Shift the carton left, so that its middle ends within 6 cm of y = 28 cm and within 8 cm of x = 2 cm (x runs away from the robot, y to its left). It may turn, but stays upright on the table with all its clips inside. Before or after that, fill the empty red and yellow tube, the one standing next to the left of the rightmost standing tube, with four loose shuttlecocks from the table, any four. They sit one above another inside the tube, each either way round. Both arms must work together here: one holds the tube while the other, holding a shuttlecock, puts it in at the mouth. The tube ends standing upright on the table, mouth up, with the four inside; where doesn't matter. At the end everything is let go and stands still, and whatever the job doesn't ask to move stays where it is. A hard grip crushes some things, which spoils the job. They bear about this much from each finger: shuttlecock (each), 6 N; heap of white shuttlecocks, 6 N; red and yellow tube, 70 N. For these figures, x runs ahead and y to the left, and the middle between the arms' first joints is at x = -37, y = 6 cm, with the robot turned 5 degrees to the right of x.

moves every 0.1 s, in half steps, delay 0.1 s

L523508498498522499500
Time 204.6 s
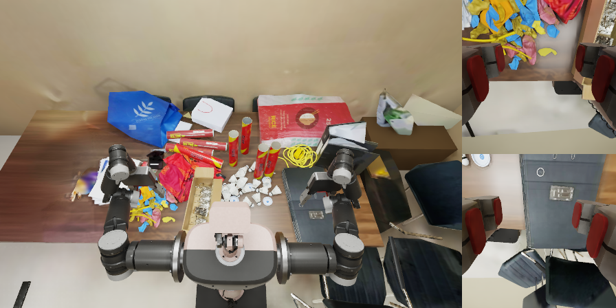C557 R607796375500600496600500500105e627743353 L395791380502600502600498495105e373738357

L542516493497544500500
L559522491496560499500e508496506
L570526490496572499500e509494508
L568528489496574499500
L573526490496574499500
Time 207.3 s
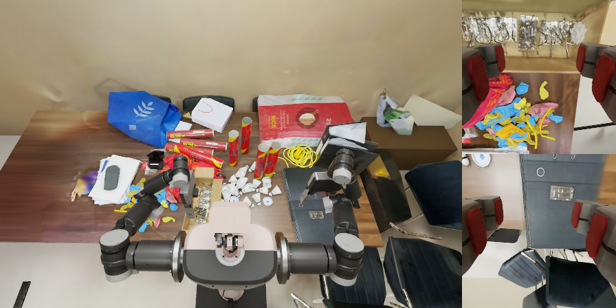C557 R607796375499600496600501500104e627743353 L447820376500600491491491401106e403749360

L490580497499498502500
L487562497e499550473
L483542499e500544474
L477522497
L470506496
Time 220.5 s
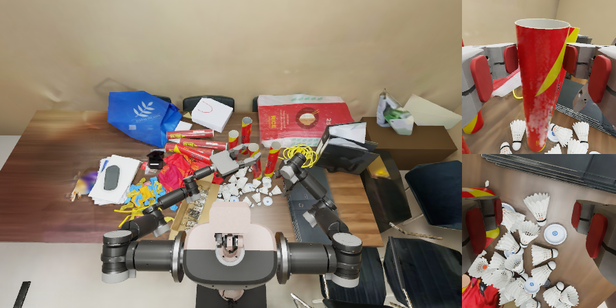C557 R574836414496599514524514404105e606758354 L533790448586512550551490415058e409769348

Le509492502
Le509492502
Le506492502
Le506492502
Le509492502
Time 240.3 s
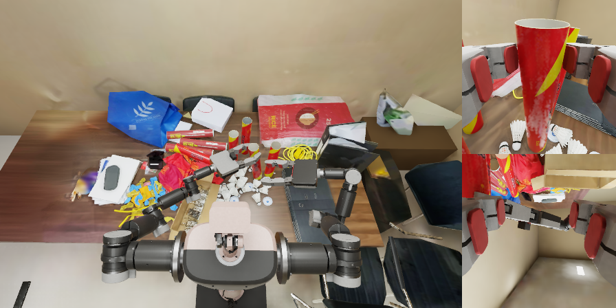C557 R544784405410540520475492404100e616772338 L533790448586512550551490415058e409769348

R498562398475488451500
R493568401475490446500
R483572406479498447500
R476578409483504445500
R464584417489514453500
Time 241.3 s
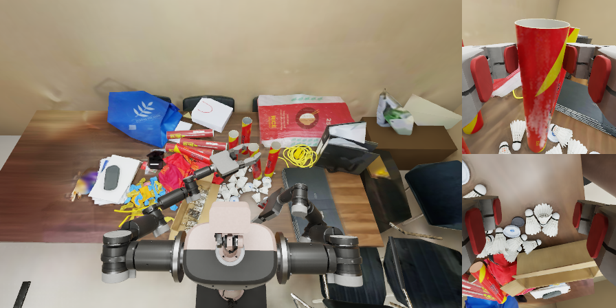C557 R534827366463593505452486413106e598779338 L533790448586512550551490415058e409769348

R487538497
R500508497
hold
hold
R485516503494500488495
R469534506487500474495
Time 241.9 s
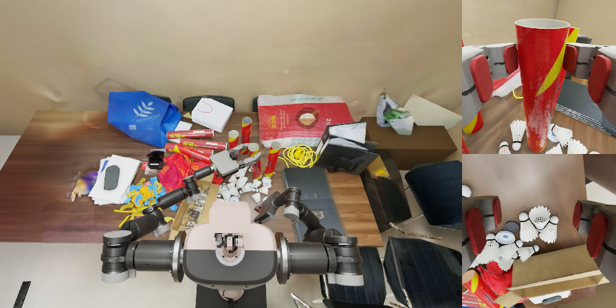C557 R529837364465594503451485414102e596782333 L533790448586512550551490415058e409769348

R469536506491500480495
R476536504494502488495e452492499
R486540499497500495495e470508483
R487542494498500499495
R490544497500500500496
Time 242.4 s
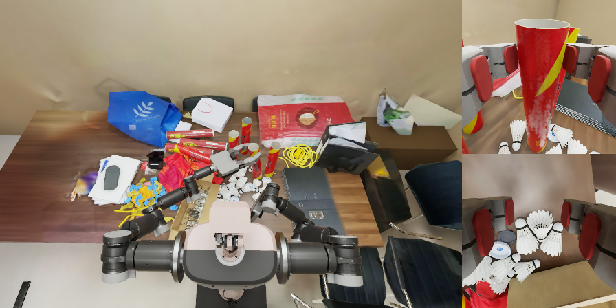C557 R522847365477597497449486415081e584778336 L533790448586512550551490415058e409769348

R491542498500500500495
R494542498498500499509
R493542497500500500495e487514474
R489524501500500500512e476508478
R480508502
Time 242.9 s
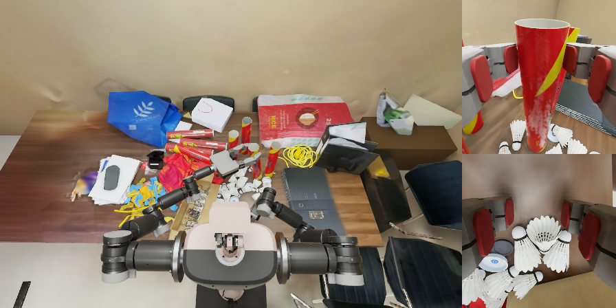C557 R520858365478597497449486415071e583781332 L533790448586512550551490415058e409769348

R477500507500500500506
R480498509
R480498509
R478500508
R488500506500500500495
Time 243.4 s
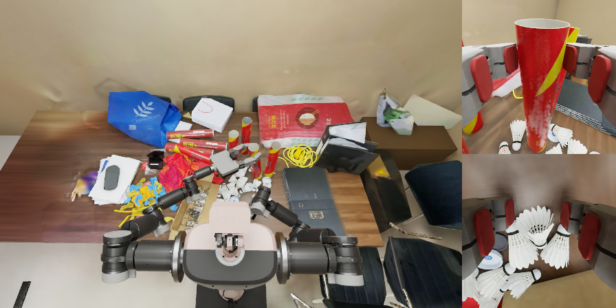C557 R515859367478597497449486415073e579779333 L533790448586512550551490415058e409769348

R497498500500500500495
R500500500500500500496
R500500500500500500495
hold
hold
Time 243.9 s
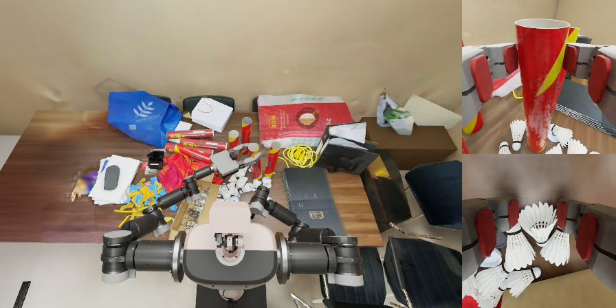C557 R514859367478597497449486415059e578778333 L533790448586512550551490415058e409769348

R500500500500500500495
R500500500500500500495
R500498500500500500506
hold
hold
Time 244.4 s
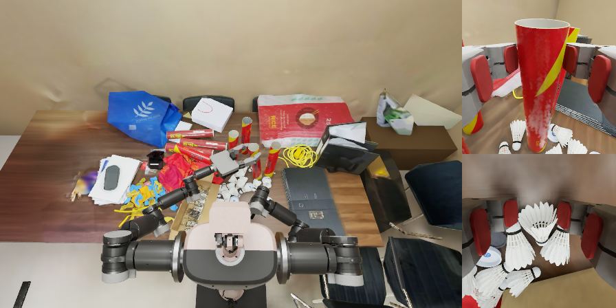C557 R513859367478597497449486415050e578778333 L533790448586512550551490415058e409769348

hold
hold
hold
hold
R514496496
R526490490
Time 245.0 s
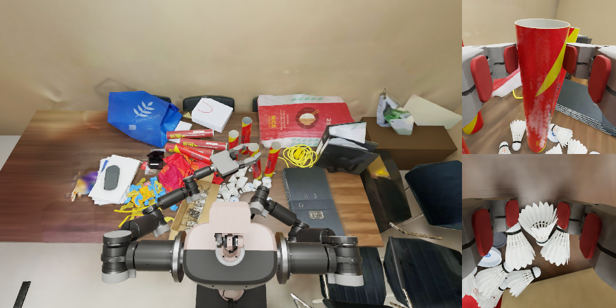C557 R514858367478597497449486415051e578778333 L533790448586512550551490415058e409769348

R524464496502496501500
R520442501504492501500
R519414518516474503500
R520392532526456506500
R517388545532450505500
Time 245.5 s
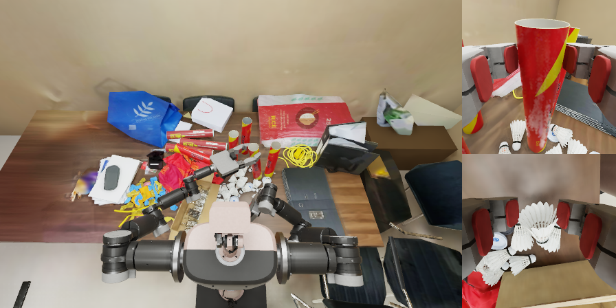C557 R520842368476597502462492408051e581777336 L533790448586512550551490415058e409769348

R516388554536448503500
R515388561538444500500e506456543
R514390563538444497500e506452543
R513394567541444494500
R509394572542442493500
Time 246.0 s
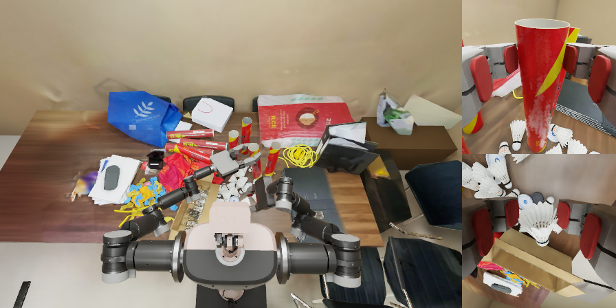C557 R525813383470593520515526404051e585766348 L533790448586512550551490415058e409769348

R510398573543444488500
R511398578547444487500e522444533
R510402580548444482500e525448526
R507406578546446481500
R507410580547448477500
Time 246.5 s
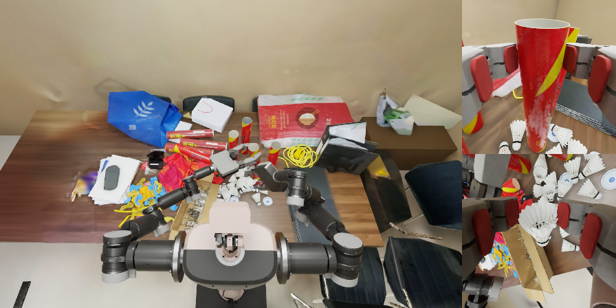C557 R527785404464584541565554447051e593751358 L533790448586512550551490415058e409769348

R508414582549450475500
R508420582550450474500
R506428582550454471500e536476503
R504436581549456468500e527484501
R501442581551456466500
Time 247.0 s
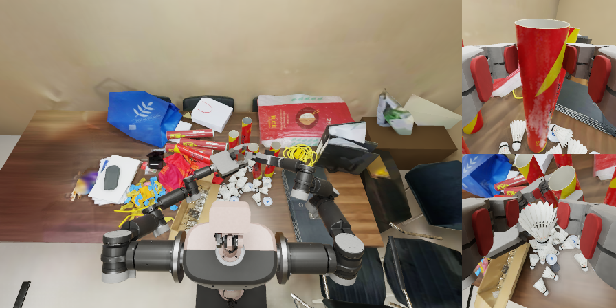C557 R527763426459570559590543511051e604740361 L533790448586512550551490415058e409769348

R500460582552460462500
R497476583552464462500
R493502569536474472500
R494526555521486481500e490542490
R497518529510494490500e482536493
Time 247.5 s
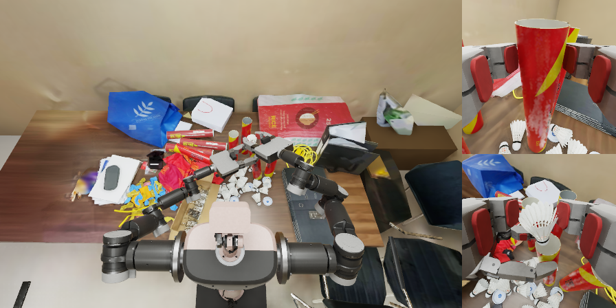C557 R525755447457554572586501551051e612741360 L533790448586512550551490415058e409769348

R497508503
hold
hold
hold
R500518500
R501538498
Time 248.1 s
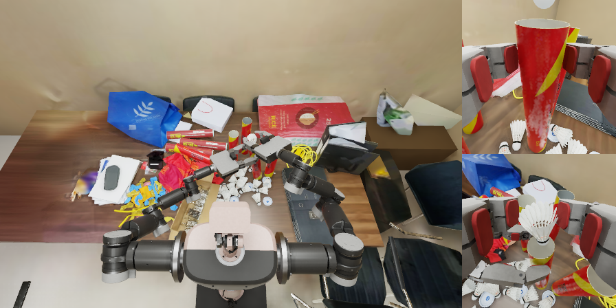C557 R525758449457554573585498552051e610746358 L533790448586512550551490415058e409769348

R504544498
R510546500e492554478
R513546500e489556476
R508546499
R506528499
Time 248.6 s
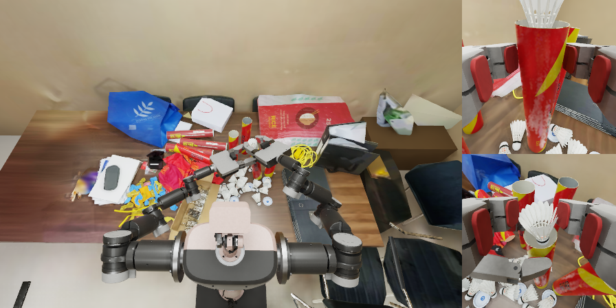C557 R527770449457554573585498552051e610756354 L533790448586512550551490415058e409769348

R503508500
hold
hold
hold
R500500500500500500526
R498498499500500500526
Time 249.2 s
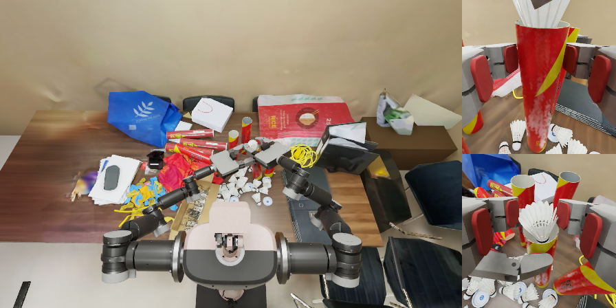C557 R527772449457554572585498552058e611759353 L533790448586512550551490415058e409769348

R500500500500500500507
R500500500
R516490474494502501500e487500503
R530482450487506500500e484492507
R539488421467516499508
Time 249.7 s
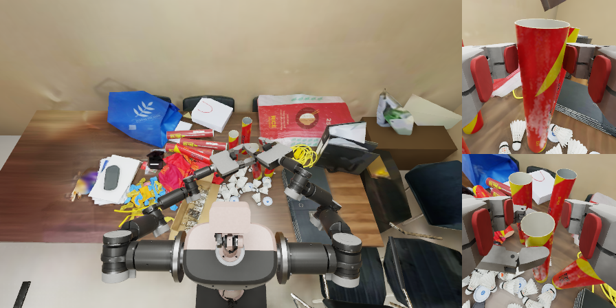C557 R531771446459557571586499550074e609757354 L533790448586512550551490415058e409769348

R546496396450524498508
R539518395448524497518
R532544400451522496519
R524570411455518495514
R516588423459516493509
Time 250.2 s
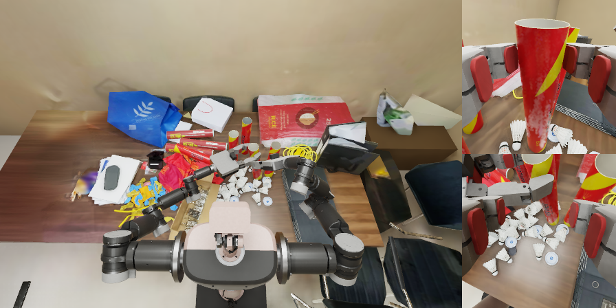C557 R542779419473584546595515528100e599744360 L533790448586512550551490415058e409769348

R512604435465514492500
R506612445468512495500
R500622459471510494500
R496626471477508494500
R492626488485506496500
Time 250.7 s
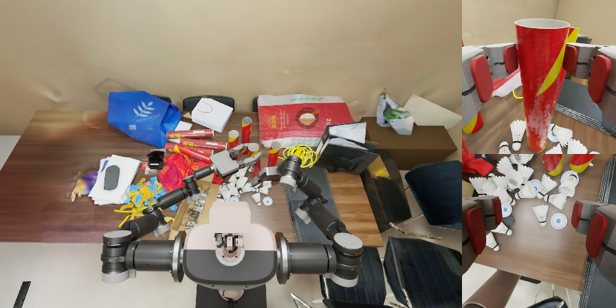C557 R544805405482596523598515512106e594751358 L533790448586512550551490415058e409769348

R488624506493502497500
R489602507
R492576506
R496540502
R500510500
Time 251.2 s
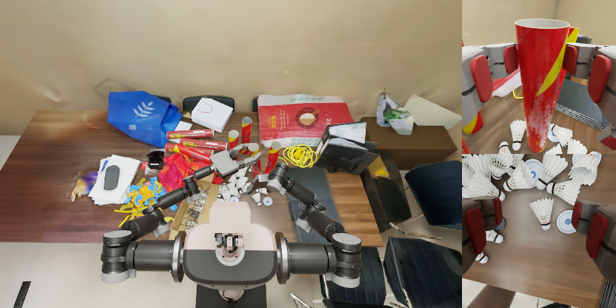C557 R540835405484598516599514509106e594762352 L533790448586512550551490415058e409769348

hold
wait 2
R499520502500500500495
R495542506499500502495
R496552505499498502495
R496552505500498500495
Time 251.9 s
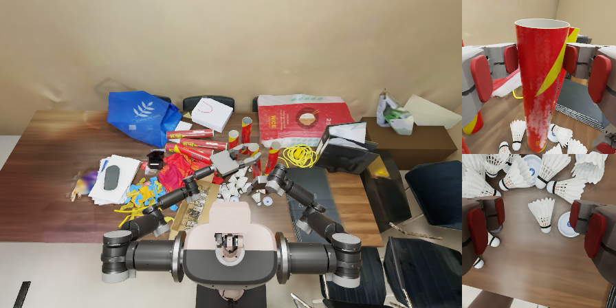C557 R539841407484597516598515509098e595764351 L533790448586512550551490415058e409769348

R495550503500500500495e487520484
R495548503498500499495e484518485
R496538502498498499495
R496524502500498500495
R497522503500500500495
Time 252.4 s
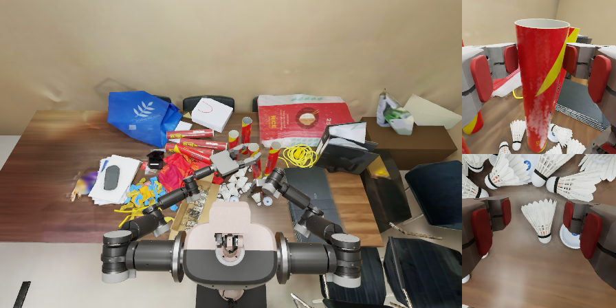C557 R538853408484598515598514510081e593768348 L533790448586512550551490415058e409769348

R497522503500500500495
R497520503500500500495
R497520503500500500495e486508491
R497512500500500500496e486508491
R497504497
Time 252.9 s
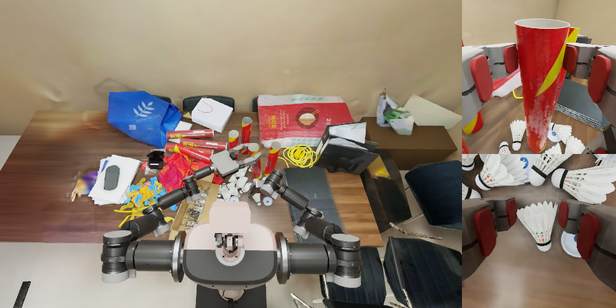C557 R538858409484598516598514510063e592769347 L533790448586512550551490415058e409769348

hold
R500498500500500500495
R501498498500500500495
hold
R500500500500500500495
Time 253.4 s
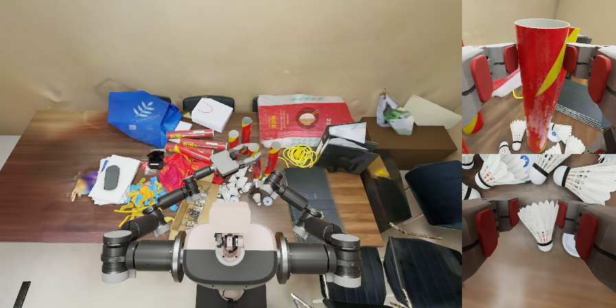C557 R538858409484598515598514510058e591770346 L533790448586512550551490415058e409769348

R500500500500500500495
R500500500500500500507
hold
hold
hold
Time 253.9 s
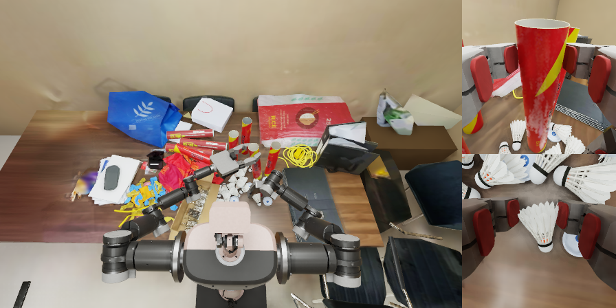C557 R538858409484598515598514510051e591769346 L533790448586512550551490415058e409769348

hold
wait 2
R503468500
R507440498
R514410509504500501500
R517388514509498502500
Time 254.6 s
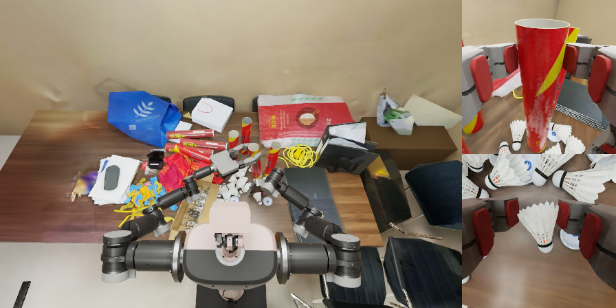C557 R539849408484598515598514511051e592768348 L533790448586512550551490415058e409769348

R516380521513498503500
R517378527515498504500
R514378530519496505500
R512378530522496505500
R506380533525496505500
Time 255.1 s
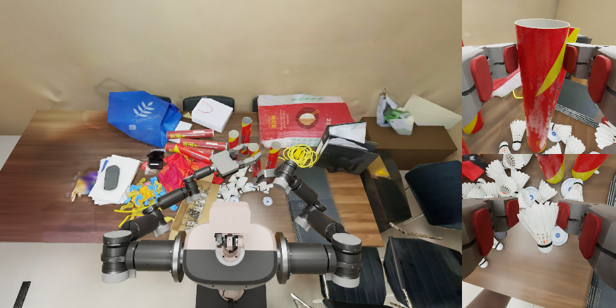C557 R543820414481595526598515515051e595761352 L533790448586512550551490415058e409769348

R501380537528494507500
R496380540532494508500
R492382542538494507500
R482386542544492510500
R477390544545494511500
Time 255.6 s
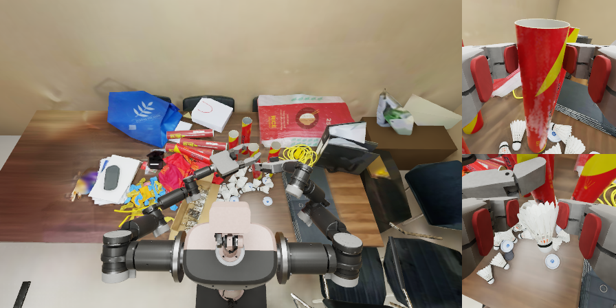C557 R543787424473582551596516524051e597755356 L533790448586512550551490415058e409769348

R468394549551494513500
R460400552557492513500
R449426556562496512500
R441444563568498514500e510630387
R454492553548498511500e496610388
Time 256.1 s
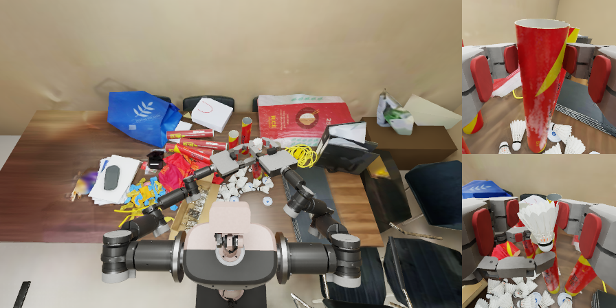C557 R531754441461533586592510538051e605769347 L533790448586512550551490415058e409769348

R472538547525502505500
R487530528510502500500
R501514506
hold
hold
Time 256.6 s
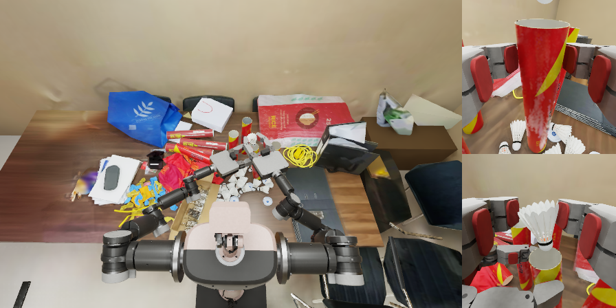C557 R526759449461517591592506539051e604783331 L533790448586512550551490415058e409769348

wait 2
R498518499
R498538496
R503546497e493526455
R507548501e489526453
R510546500
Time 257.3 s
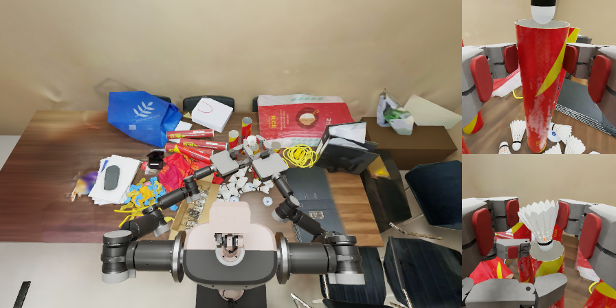C557 R526765449460515591592506539051e604787325 L533790448586512550551490415058e409769348

R512544502
R507526501
R503508500
hold
hold
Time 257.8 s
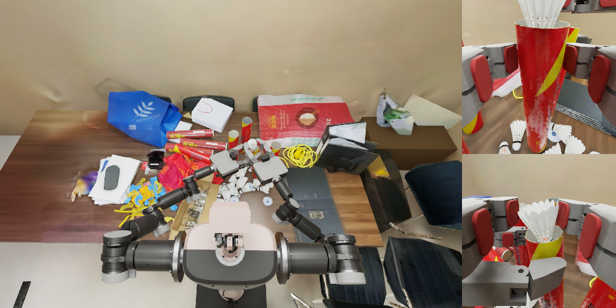C557 R527772449461516591592506539051e604789320 L533790448586512550551490415058e409769348

R500500500500500500525
R500500500500500500525
R500500500500500500507
Re488504490
R510488475e499508479
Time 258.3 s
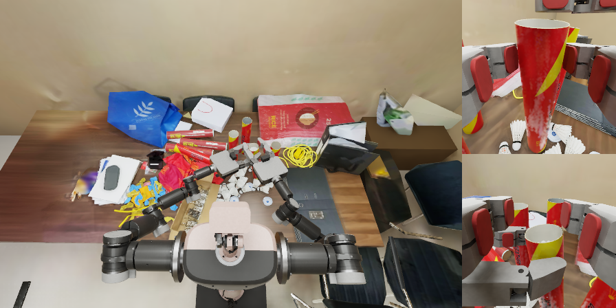C557 R528772449461516591592506539072e607789320 L533790448586512550551490415058e409769348

R520476450500496500506
R528466427502480501522
R538466412500466500518e716416510
R537472422500468497518
R536480434502470491513e715294518
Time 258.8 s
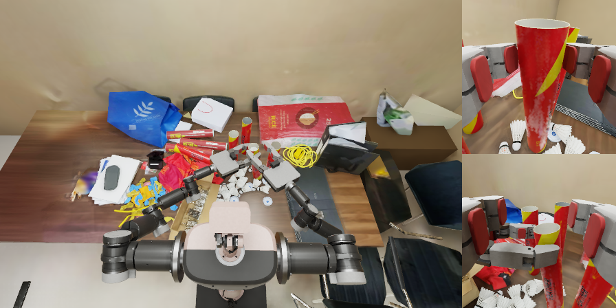C557 R533765435449514585586509550095e627784317 L533790448586512550551490415058e409769348

R526494462502482491505e609372496
R515508494502498491500
hold
hold
hold
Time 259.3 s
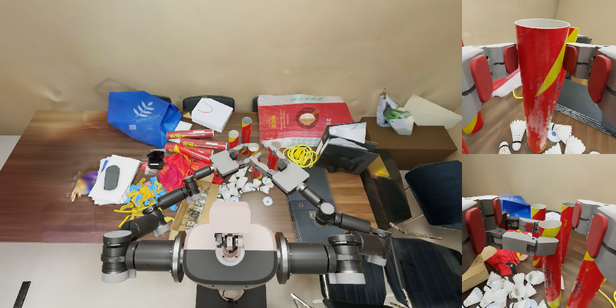C557 R538763426439516578579507561106e654757320 L533790448586512550551490415058e409769349

hold
L508500499500500503500
L520500498501500506500
L530500498502502510500
L534498499503502513500
L535498498503500513500
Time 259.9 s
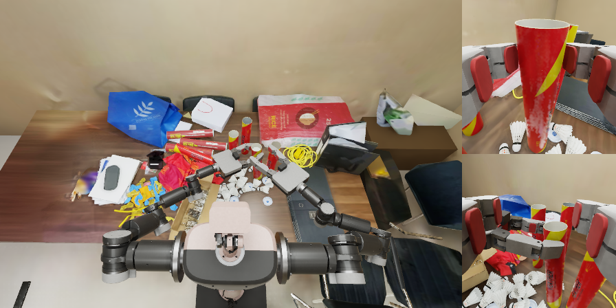C557 R538762426439516578579506561106e654758320 L537790448585516550551494414058e411766350

L534498497503502513500
L528498497502502510500
L521498499502500507500
L511506499
L504512498
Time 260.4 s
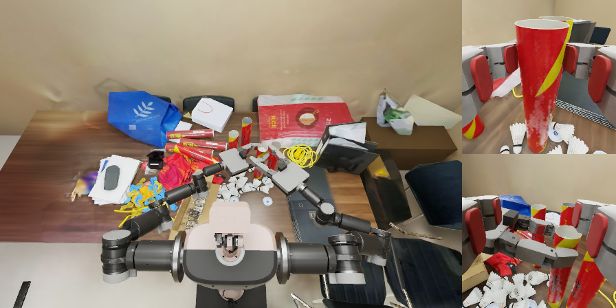C557 R538762426439516578579506561106e654758320 L545790448584523550551500414058e417761352

L501510498
hold
hold
hold
hold
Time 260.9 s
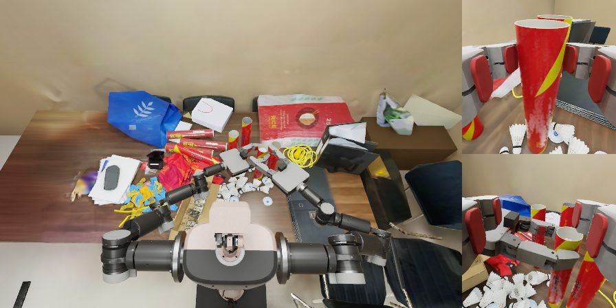C557 R538762426439516578579506561106e654758320 L545791448584523550551501414058e418761352

L500500500499500502540
L500500500499500502540
L503498500502500501522
L500500500500500500511
L480488489
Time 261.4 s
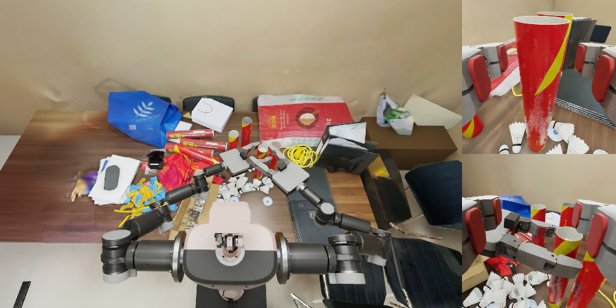C557 R538762426439516578579506561106e654758320 L545792448583524550551500414104e416761353

L462478477499500504500
L447472467497500507500
L438466460497502507500
L442468466497502507500
L456474469495500503500
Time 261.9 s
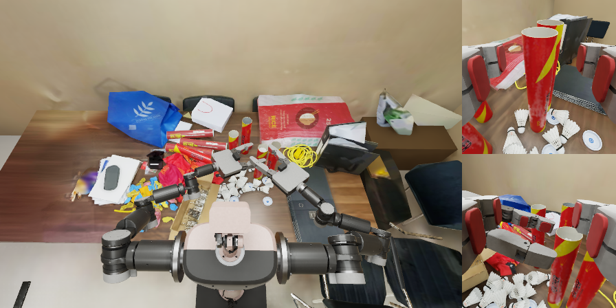C557 R538762426439516578579506561106e654758320 L535785441583528549551502414106e400761355

L476486485
L497496495
hold
hold
hold
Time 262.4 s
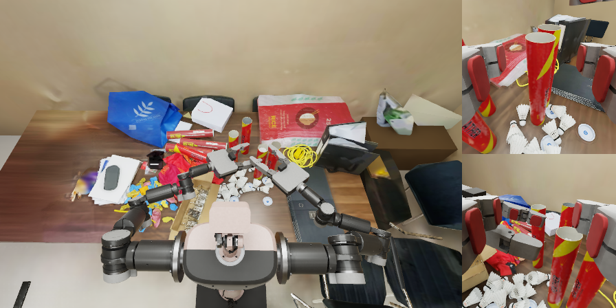C557 R538762426439516578579506561106e654758320 L529781438582530549551501414106e394760355

hold
hold
hold
hold
hold
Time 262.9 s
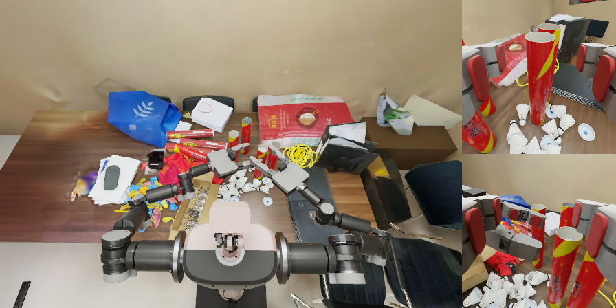C557 R538762426439516578579506561106e654758320 L529781438582530549551501414106e394760355

hold
hold
hold
hold
hold
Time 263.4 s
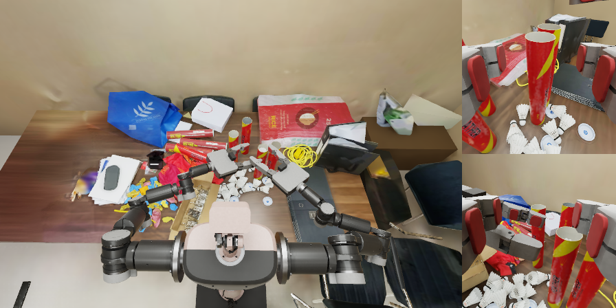C557 R538762426439516578579506561106e654758320 L529781438582530549551501414106e394760355

done
